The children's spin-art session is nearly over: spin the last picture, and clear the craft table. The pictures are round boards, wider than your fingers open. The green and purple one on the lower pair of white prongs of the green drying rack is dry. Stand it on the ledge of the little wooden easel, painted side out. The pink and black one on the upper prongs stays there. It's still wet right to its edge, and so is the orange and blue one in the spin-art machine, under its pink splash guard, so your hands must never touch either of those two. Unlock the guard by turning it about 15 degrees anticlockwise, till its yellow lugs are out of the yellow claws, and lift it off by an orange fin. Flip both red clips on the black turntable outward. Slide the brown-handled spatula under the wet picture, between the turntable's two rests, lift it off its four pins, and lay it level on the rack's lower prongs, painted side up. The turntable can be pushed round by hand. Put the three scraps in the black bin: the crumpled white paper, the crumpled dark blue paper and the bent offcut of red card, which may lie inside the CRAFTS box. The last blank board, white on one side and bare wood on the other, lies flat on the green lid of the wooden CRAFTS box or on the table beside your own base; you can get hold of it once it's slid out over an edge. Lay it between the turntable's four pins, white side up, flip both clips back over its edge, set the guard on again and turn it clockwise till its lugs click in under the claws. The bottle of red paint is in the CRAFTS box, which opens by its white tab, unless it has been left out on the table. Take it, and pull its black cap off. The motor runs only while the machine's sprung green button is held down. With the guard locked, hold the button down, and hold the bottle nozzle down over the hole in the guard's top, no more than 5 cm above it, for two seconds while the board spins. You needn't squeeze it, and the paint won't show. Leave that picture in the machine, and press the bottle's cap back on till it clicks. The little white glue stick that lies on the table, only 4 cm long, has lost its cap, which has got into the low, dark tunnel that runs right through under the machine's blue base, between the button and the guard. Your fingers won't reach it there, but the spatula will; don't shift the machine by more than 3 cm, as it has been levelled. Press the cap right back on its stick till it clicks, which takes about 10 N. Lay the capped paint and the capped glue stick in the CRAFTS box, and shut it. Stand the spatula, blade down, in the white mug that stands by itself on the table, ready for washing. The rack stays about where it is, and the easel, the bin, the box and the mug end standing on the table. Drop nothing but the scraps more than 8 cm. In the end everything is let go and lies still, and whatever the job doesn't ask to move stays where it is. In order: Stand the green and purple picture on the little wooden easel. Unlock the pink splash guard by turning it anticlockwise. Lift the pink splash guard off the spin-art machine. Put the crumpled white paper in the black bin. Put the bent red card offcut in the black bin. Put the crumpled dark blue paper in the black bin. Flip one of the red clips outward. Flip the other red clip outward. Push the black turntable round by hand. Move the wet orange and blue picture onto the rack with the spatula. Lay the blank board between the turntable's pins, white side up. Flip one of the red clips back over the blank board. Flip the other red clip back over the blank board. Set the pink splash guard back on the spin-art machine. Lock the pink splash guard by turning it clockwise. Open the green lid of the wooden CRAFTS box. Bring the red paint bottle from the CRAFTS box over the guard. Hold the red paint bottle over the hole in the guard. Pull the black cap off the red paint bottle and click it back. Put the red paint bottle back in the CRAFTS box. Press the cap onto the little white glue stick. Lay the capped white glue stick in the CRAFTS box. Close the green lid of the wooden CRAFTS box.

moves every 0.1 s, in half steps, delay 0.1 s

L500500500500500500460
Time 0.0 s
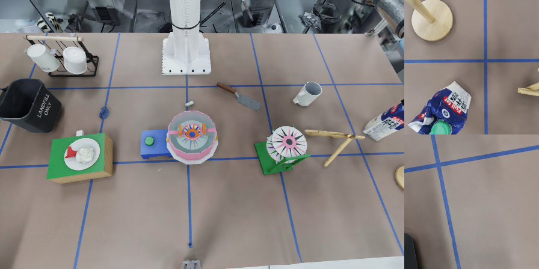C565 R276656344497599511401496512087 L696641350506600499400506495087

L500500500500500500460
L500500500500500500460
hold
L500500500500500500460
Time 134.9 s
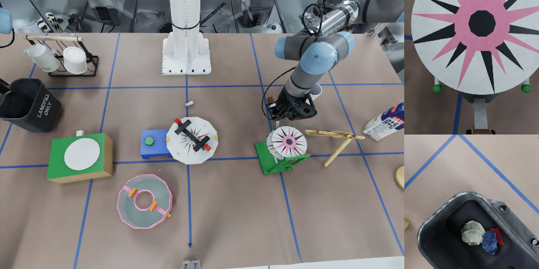C565 R329654362500600500426500567056 L581670349501600499402501480021

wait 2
L500506498
L500512496
L500516492
L502520490
L500518490
L500516492
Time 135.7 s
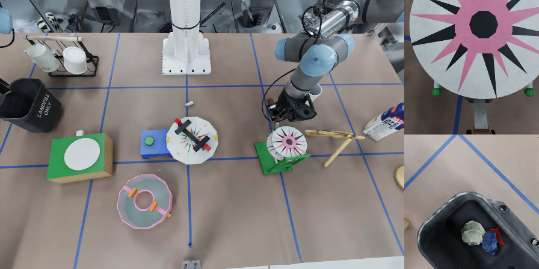C565 R329654362500600500426500567056 L581671349501600499402501480021

L500516496
L498516498
L498516500
L498516500
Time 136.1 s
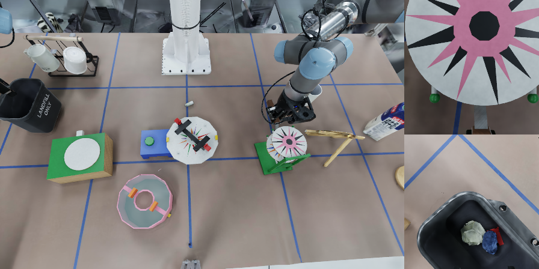C565 R329654362500600500426500567056 L581673348501600499402501480021

L498514500
L500514500
L500510500
L500510500
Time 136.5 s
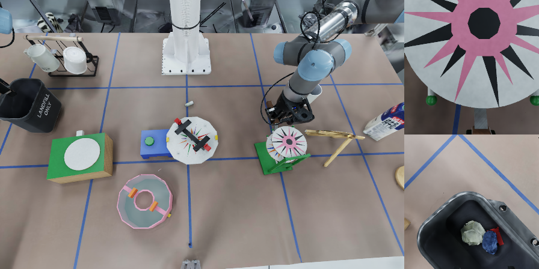C565 R329654362500600500426500567056 L581675348501600499402500480021

L500510500
L500510502
L500510502
L500510502
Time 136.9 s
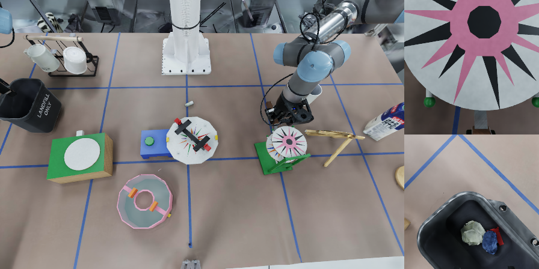C565 R329654362500600500426500567056 L581676348501600499402500480021

L500510502
L500510500
L500510500
L502510500
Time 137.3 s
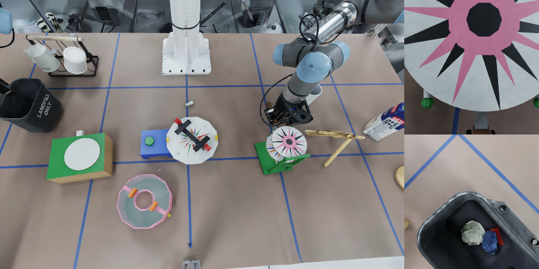C565 R329654362500600500426500567056 L581677348501600499402500480021

L500510500
L500508502
L500506502
L500506502
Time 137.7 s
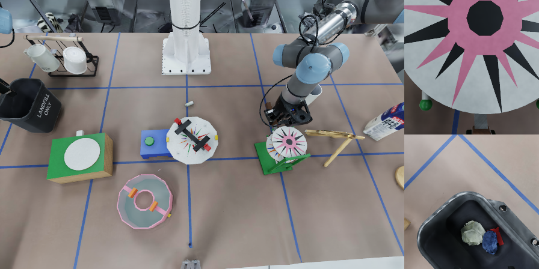C565 R329654362500600500426500567056 L581677348501600499402500480021

L502504502
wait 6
L488508545
L465516648
L446508746
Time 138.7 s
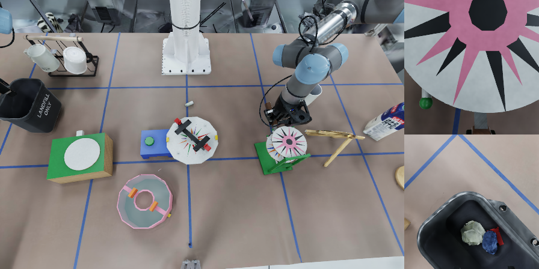C565 R329654362500600500426500567056 L581679350501600499402501480021

L451504724
L458488714
L473484643
L484486589
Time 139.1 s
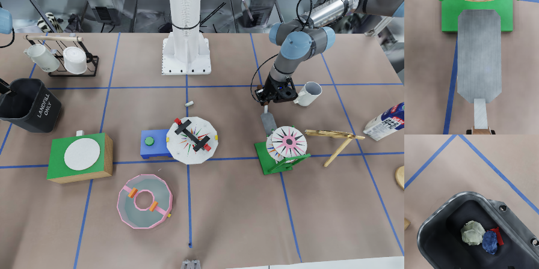C565 R329654362500600500426500567056 L576680376501600499402501480021

L490490550
L495494524
L495496512
L498496504
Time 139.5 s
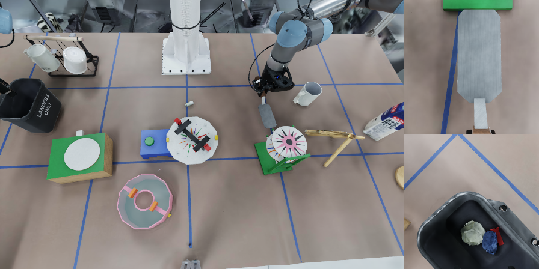C565 R329654362500600500426500567056 L574679384501600499402501480021

L498496502
hold
hold
hold
